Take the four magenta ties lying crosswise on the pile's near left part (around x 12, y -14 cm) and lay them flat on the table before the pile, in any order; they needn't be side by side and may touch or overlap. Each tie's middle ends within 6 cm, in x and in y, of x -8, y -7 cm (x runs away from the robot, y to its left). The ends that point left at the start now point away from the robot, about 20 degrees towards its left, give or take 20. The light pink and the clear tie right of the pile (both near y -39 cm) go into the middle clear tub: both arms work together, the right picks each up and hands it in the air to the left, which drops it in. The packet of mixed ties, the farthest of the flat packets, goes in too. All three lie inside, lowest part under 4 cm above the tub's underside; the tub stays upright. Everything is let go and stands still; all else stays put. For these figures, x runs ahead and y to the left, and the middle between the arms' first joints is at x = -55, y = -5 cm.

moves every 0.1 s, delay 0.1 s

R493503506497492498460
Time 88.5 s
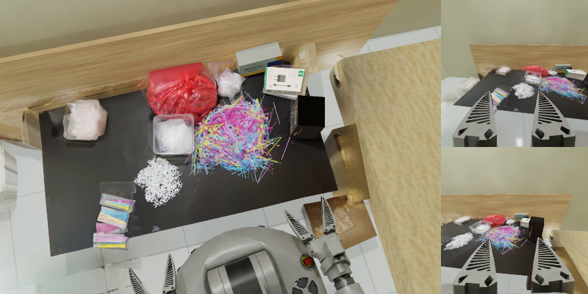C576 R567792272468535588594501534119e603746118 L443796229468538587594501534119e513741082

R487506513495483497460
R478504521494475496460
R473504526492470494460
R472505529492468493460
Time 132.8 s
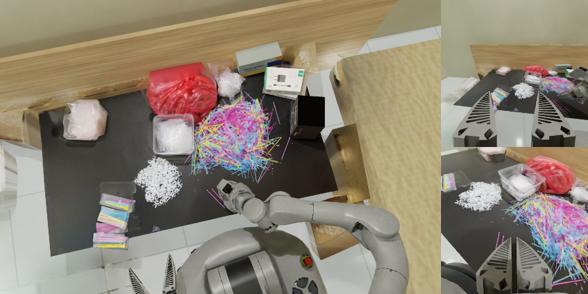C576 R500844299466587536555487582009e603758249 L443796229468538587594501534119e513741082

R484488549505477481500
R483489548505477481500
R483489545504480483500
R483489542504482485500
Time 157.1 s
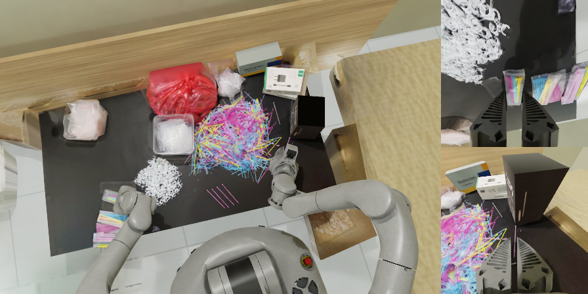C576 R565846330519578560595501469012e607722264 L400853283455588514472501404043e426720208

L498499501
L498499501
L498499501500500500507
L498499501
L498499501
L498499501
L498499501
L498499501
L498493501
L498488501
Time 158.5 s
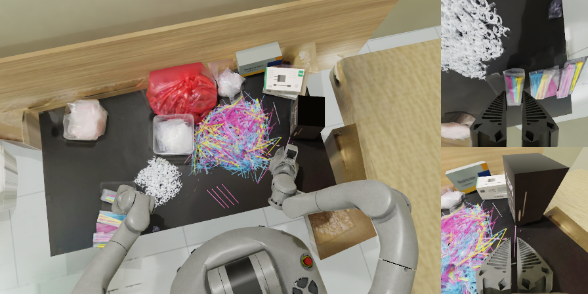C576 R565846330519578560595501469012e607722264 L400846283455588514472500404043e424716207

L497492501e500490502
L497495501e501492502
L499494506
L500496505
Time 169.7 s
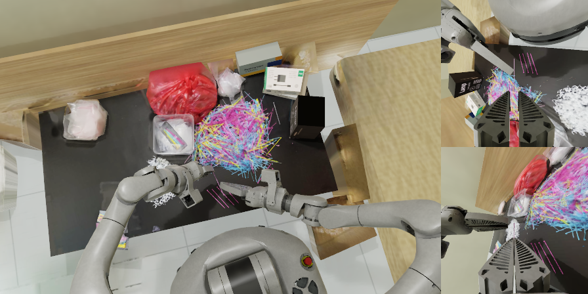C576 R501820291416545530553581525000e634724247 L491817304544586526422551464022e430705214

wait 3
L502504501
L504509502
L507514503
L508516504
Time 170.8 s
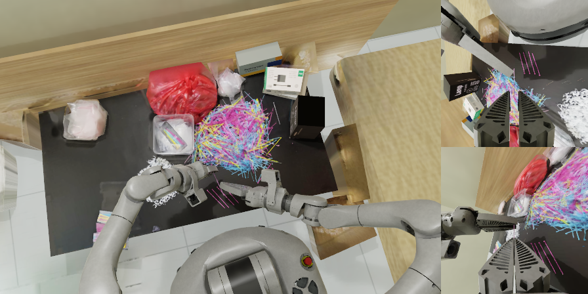C576 R501820291416545529553581525000e634724247 L495823305544586526422551464022e434708217

hold
hold
L499500501499500500483
L499501501499500500483
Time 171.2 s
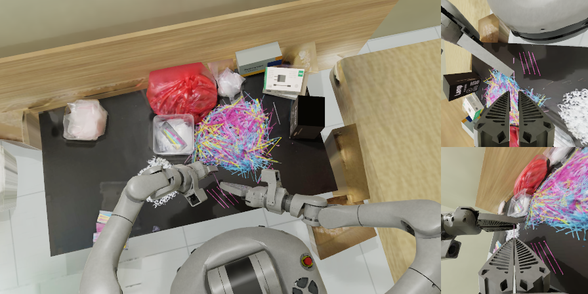C576 R501820291416545529553581525000e634724247 L494823306544586526422551464011e434708217

L501500499500500499494
L502500499
hold
hold
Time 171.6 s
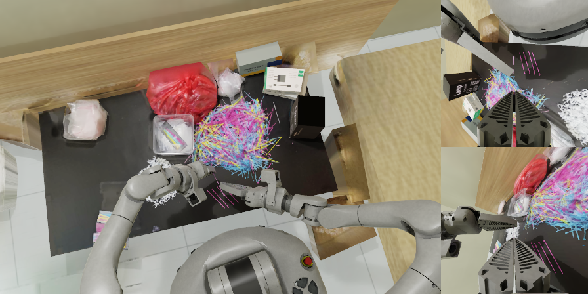C576 R501820291416545529553581525000e634724247 L495824306545586526422551464003e434709217

hold
hold
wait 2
R500500501500500500540
R500500500500500500540
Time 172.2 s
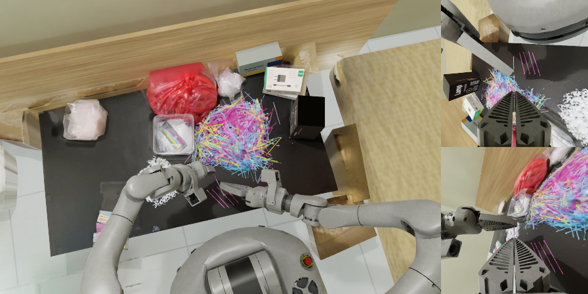C576 R501820291416545529552581525011e634724247 L495824306545586526422551464003e434709217

R499500500500500500528
R499500500500500500506
hold
hold
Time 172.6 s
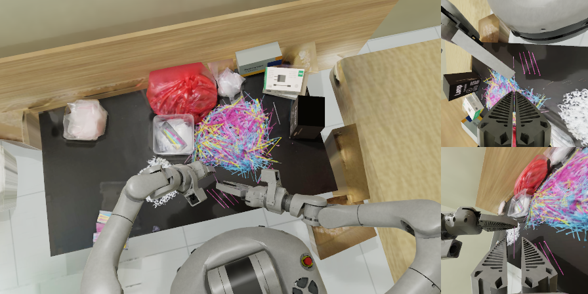C576 R501820291416545529552581525039e635723247 L495824306545586526422552464003e434709217

hold
R510495501
R519490503
R528496525502504491500 L488500512502495502500
R533504547504509483500 L475500524504490504500
R533508557505511479500 L461500536507485506500
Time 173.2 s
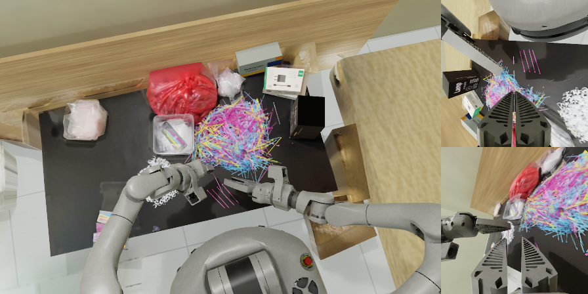C576 R512821301424555536564573523039e636720246 L491824310541586530423551461003e433709216

R532513558505511479500 L453500543509483507500
R531512562506510478500e481496519 L449500546509482507500
R532514562505510478500e475500522 L450501545509481507500
R534522555504511477500 L450501545509481507500e501516500
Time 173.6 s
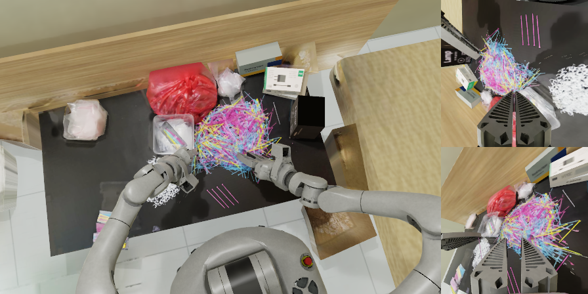C576 R525826326451571551586548514039e629717252 L471823328523584550430550449003e432710215

R533523555504511477500 L452502544509482507500e506519504
R530519557505510478500 L451508540507482507500
R531519558504510477500e451516522 L452506541508482507500
R530522552503508480500e455524516 L466511532506487505500
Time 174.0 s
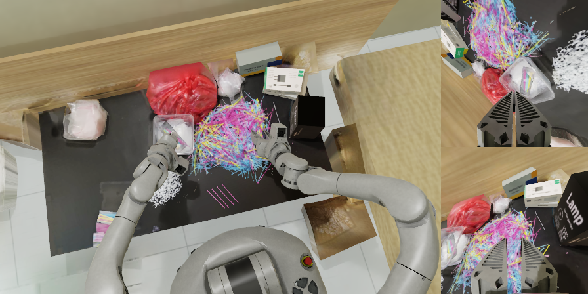C576 R539832351485578561598518501039e614719261 L451824347501578563439550438003e436716218

R534529544502507482500 L480521521504491503500
R533530532501505488500 L492525509502496502500
R525526523501502494500 L498525502
R521523513 L499520499
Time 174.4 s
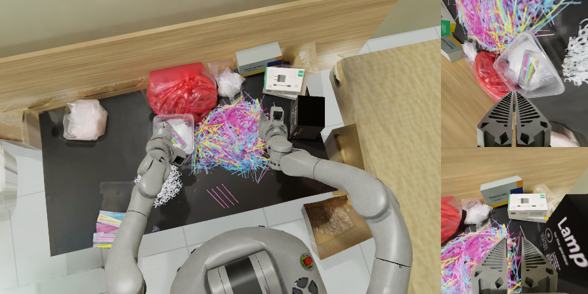C576 R551842366503577564600502494039e601727265 L446831352494575566443551436003e444722222

R517518508 L501516498
R511511503 L501509499
R505506499e503507497 L500504499
R502503498e503505498
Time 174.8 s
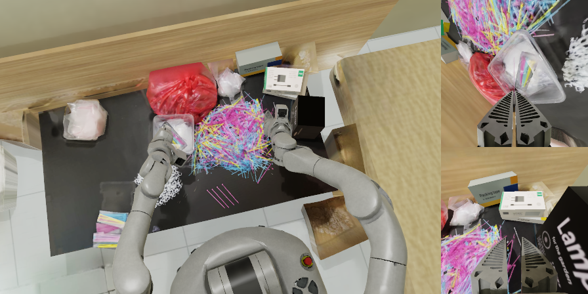C576 R554846369503577564600501494039e600731264 L446835352494575565443551436003e447725223

R504503498
R503502499
R502501499
R502501499
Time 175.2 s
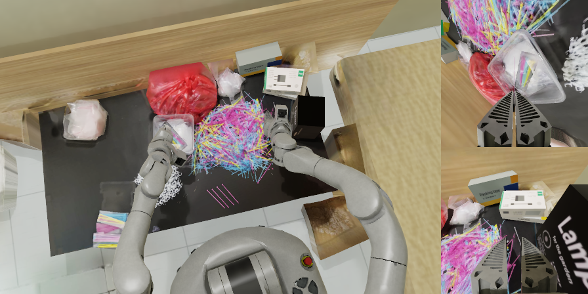C576 R555846368503577564600501494039e601732264 L446835352494575565443551436003e447725223

hold
hold
hold
hold
R500502501500500500508 L499500500500500500512
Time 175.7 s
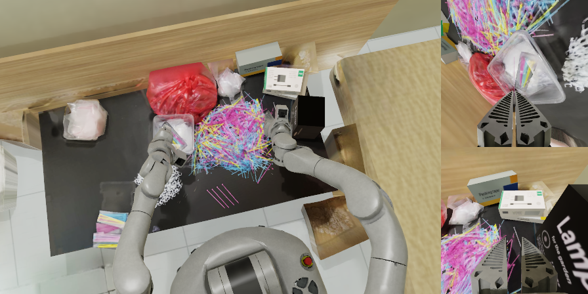C576 R555847368504577564600501494039e601732264 L446835352494575565443551436002e447725223

R501504502500500500508 L499500500500500500512
R500506505500499500505 L500500500500500500508
R499507506
R499507504
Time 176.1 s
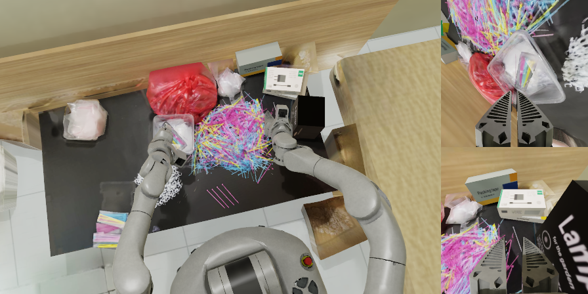C576 R556849369504577564600500495045e600734263 L446835352494575565443551436013e447725223

R498506502
R497503501
R497502500
R497501499
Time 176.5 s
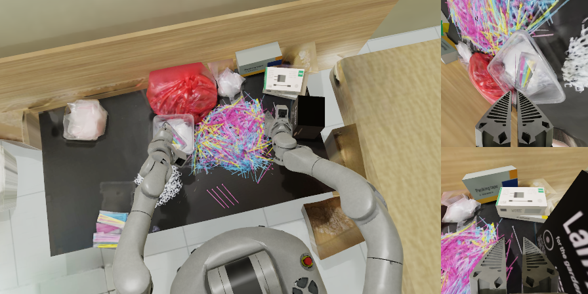C576 R557851369504577563600499495045e599735263 L446835352494575565443551436013e447725223

R497500499
R497499500
R498500500
R498500499
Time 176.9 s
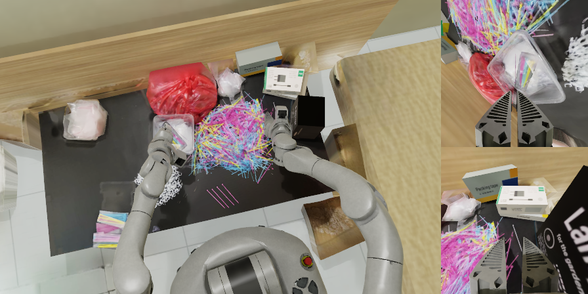C576 R556851369504577564600500495045e599735263 L446835352494575565443551436013e447725223

R498501499
R498501498
R498502498
R498502497
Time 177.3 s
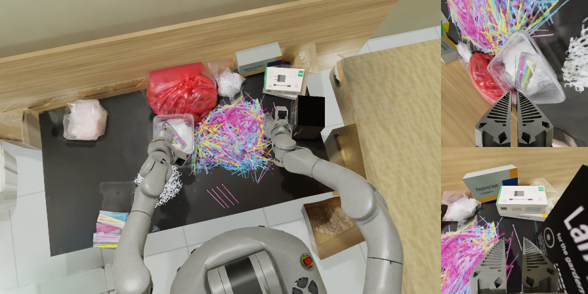C576 R556851369503577564600500494045e599735263 L446835352494575565443551436013e447725223

R499503497
R499503497
R499503498
R499503498
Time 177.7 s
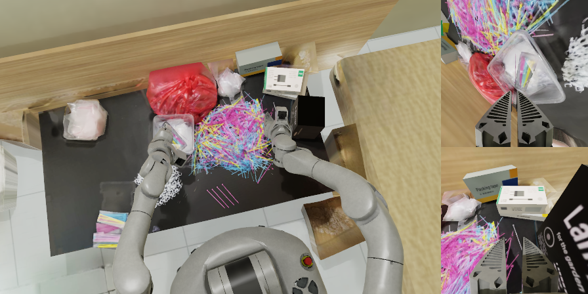C576 R556851368503577564600500494045e599735263 L446835352494575565443551436013e447725223

R499502498
R499503497
R499503497
R499503498
R499503498
R499503498499499500465
R499503498499499500465
R502503497499500500481
R501501497
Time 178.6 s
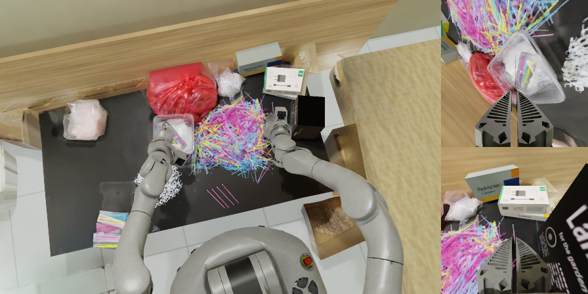C576 R556852368503577564600500495008e599735263 L446835352494575565443551436013e447725223

hold
R500500500
hold
R500499500
R500498499
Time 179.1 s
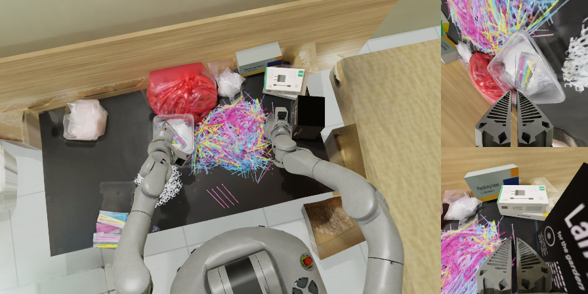C576 R556852368503577564600500496009e600735263 L446835352494575565443551436013e447725223

R500498499
R499498500
R499498502
R499498502
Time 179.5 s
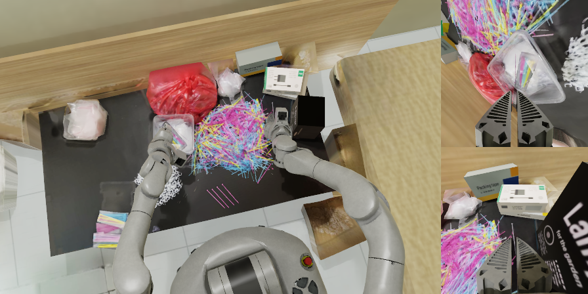C576 R556852367503577563600500495010e600735263 L446835352494575565443551436013e447725223

R499499501
R499499500
hold
hold
hold
hold
R500500500
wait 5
R500501499
R499501498
R500501498
R500501499
hold
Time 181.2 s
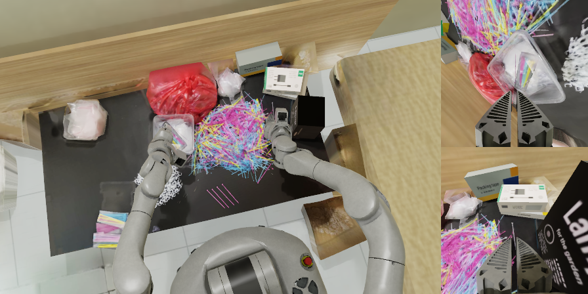C576 R556852367502577564600501495010e600735263 L446835352494575565443551436013e447725223

hold
R500501499
R500502498
R500502498
R500502499
R500502499
R500502498
R500502499
R500502499
R500502499
R500502499
R500502499500500499490
R500502499500500499490
R502501499
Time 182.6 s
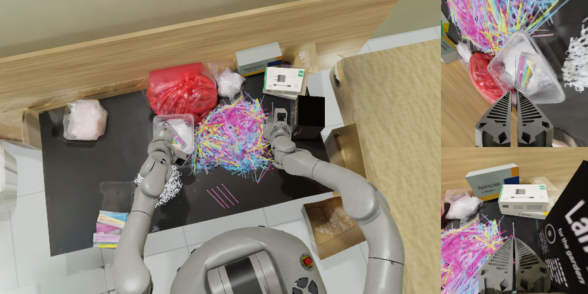C576 R555852367503577564600500495000e600735263 L446835352494575565443551436013e447725223

R503501499
R503501499
R503501499
R502495499 L500490500
R502489498 L500479500
R496479491 L506462490
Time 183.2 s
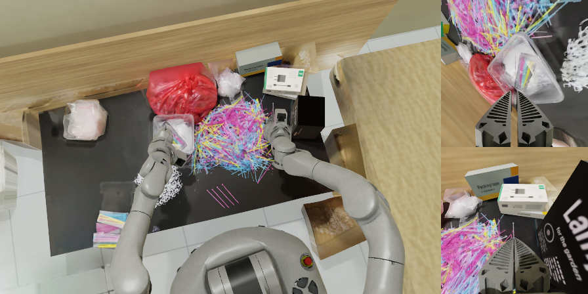C576 R556851365504578563600499495000e601733263 L447833351494576565442550436013e443722221

R489472485 L513451478
R488475487 L512458477
R491481492 L507469482
R495489498 L503485490
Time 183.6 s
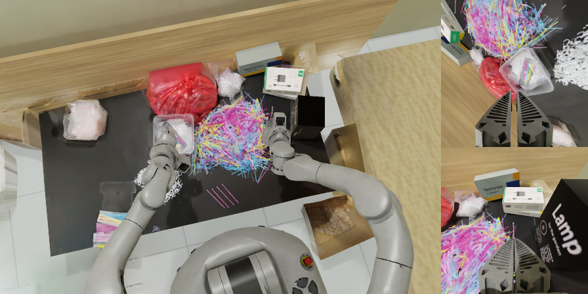C576 R553844359504578563600499495000e604728264 L452819342494576565442550436013e432715215

R497493502 L500493498
R499495503 L499497501
R499496503 L499497501
R498496503 L499497501
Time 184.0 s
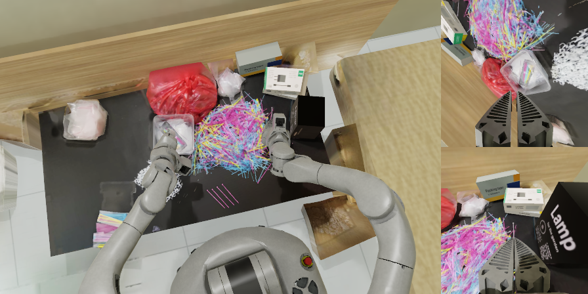C576 R553843359504578563600499495000e605727264 L452817342494576565442551436013e430714213

R498496503 L500498501
R498497502
R499498501
hold
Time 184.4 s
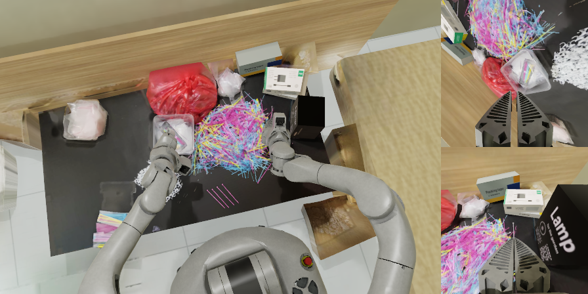C576 R553842359503577563600500495000e605727264 L452817342494576565443551436013e430714213

hold
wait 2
R490492486500498502500 L508499491500501499511
R480485473499496505500 L516498481500501499511
R471478460498493509500 L521498471499502499506
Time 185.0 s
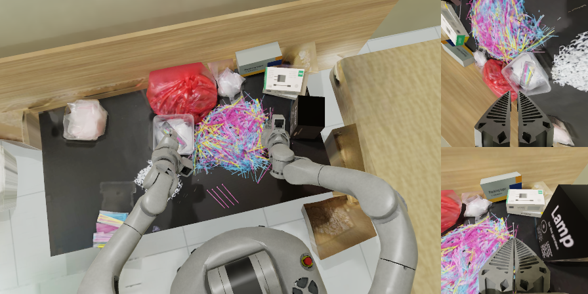C576 R548840354499578563600503498000e609724262 L456816339495576565443552436022e428714211

R467475453497490511500 L524498466499503499500
R463477449496486517500 L526497463500503498500
R462479450495483521500e550499470 L526497463500503498500e484507481
R468486451493481523500e549507464 L526499462499503498500
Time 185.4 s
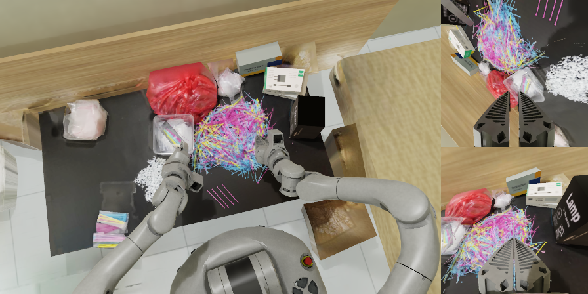C576 R532830334470577556595525518000e623720256 L468814325500576565441553439023e422714206

R472492451492480524500 L527502461499503498500
R475497451492479524500 L527501462499503498500
R476498454492479524500 L527500462499502498500
R477500455492479524500 L527499462499502498500
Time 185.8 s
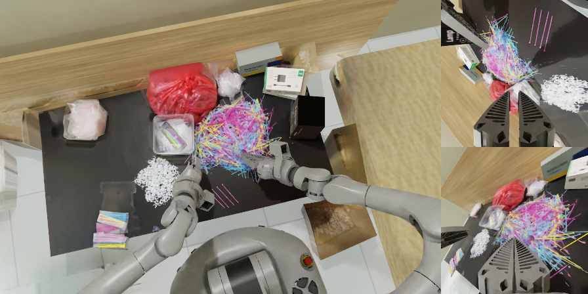C576 R518825315429562533570559541000e634723247 L479813310505576565440554441023e418716200

R477501454492479523500 L528500463499503498500
R477502457493480521500 L525505472499503499500e498515494
R477503460493482519500e476535510 L522511480499502499500e501518498
R482505467494486514500e478533507 L514517490
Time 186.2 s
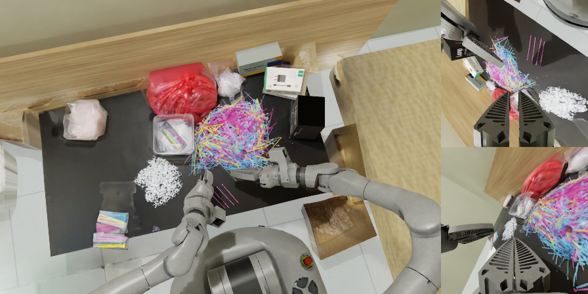C576 R507821300407536505533580550000e630731249 L489813300508576564439555443023e418719199

R490511470494490510500 L507515500
R495507483497494505500 L501508504
R498505494 L501505501
R499502499 L501503499
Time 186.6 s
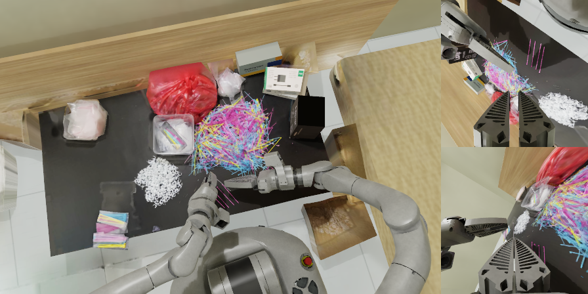C576 R505823293404528495522584549000e624739251 L491816300509577563439555442023e419722200

L500503499
L500503499
L500503499
hold
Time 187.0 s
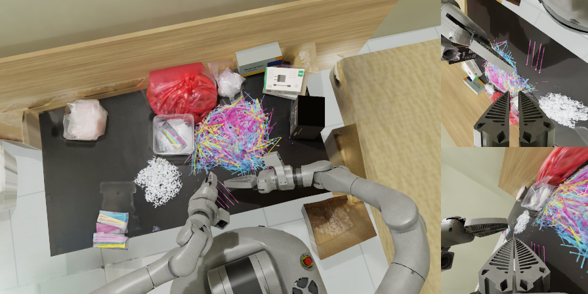C576 R505824293404528495522584549000e624739251 L491817300509577563439554443023e419722200

hold
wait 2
L500504502
L501508505
L503512507
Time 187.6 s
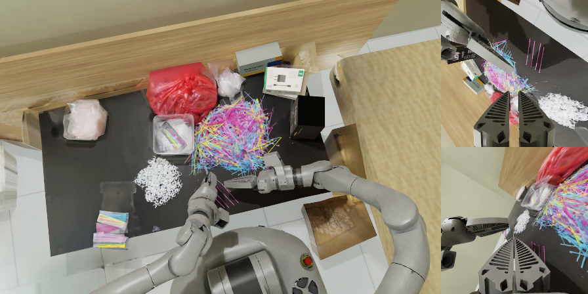C576 R505824293404528494522584549000e624739251 L491819301509577563439554443023e419723200

L504514509
L503512507
L503509504
L503505501
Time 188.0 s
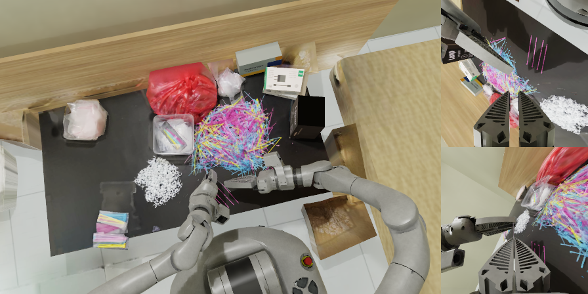C576 R505824293404528494522584549000e624739251 L491823304509577563439554443023e421725202

L502502500
hold
hold
L501500500500501500482
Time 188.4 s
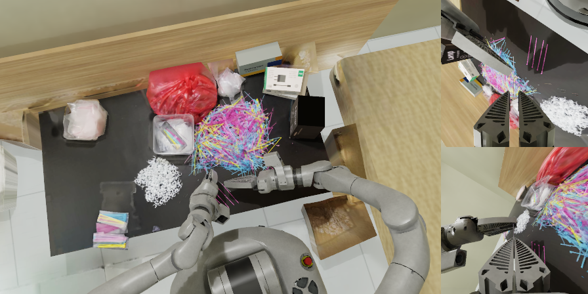C576 R505824293404528494522584549000e624739251 L492824304509577563439554443023e421725202

L501500500500501500482
L500500500500500500495
hold
hold
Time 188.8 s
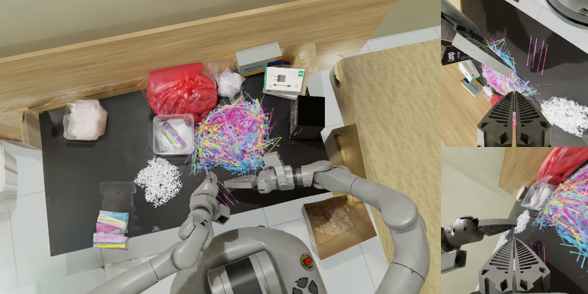C576 R505824293404528494522584549000e624739251 L492824304509577563438554443002e421725202

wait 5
R500500500500500500514
R500500500500500500514
R500500500500500500512
hold
hold
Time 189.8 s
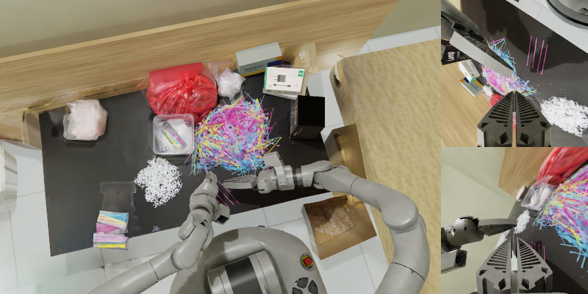C576 R505824293404528494522584549012e624739251 L492824304509577563438554443002e421725202

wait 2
R511495504
R521491507
R542488516 L489500512
R558486521 L478501525501500501500
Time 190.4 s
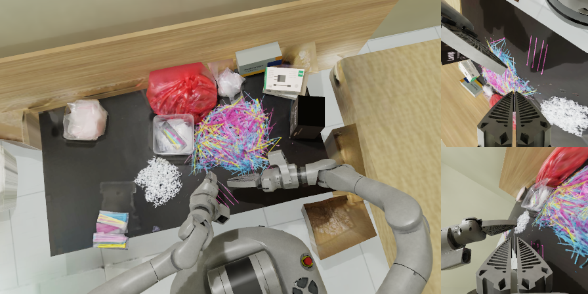C576 R513820295404527494521585549012e626738249 L491824305509577563438554443002e421724202

R551489520 L464501539502500501500
R536493515e509502492 L459502544502501501500
R518497506e505505494 L456501547502501502500
R510504500 L457501547
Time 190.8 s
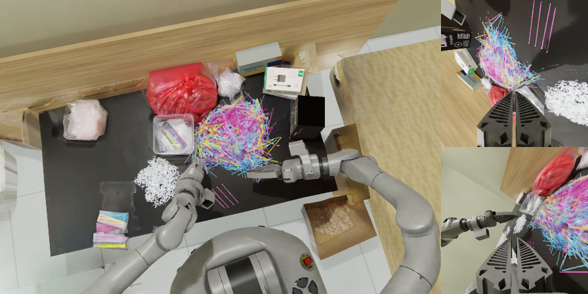C576 R527816302404527495521584549012e629736247 L475825322508575565437555445002e422722204

R503504498 L458501548502501501500e512502513
L459501548502501502500e516504516
L459508543
L460506545501501502500
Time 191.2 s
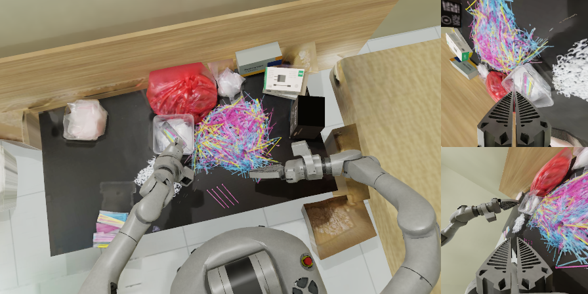C576 R528817301404528495522584549012e630737247 L457826341507574567435554446002e429722211

L472510536
L485520523
L496525509
L502526501
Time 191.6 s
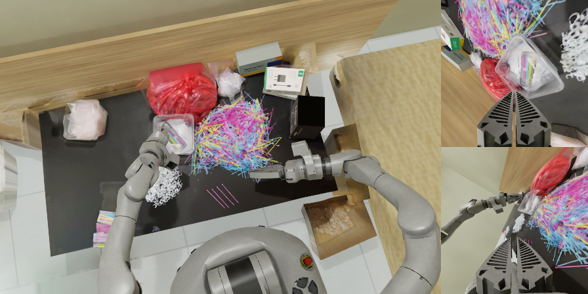C576 R528817301404528495522584549012e630737247 L447831352506573568435555447002e441724219

L504521498
L503517498
L502510499
L502506498
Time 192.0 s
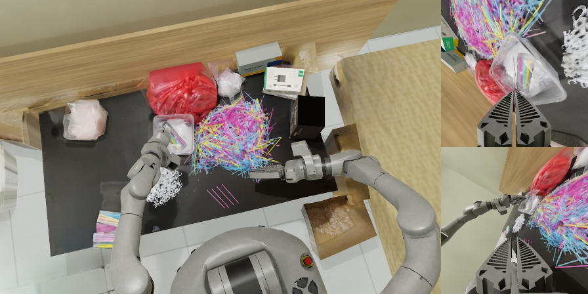C576 R528817301404528495522584549012e630737247 L448836352506573568435554447002e446727222

L502502499
L501502499
L500502499
L501502498e496503498
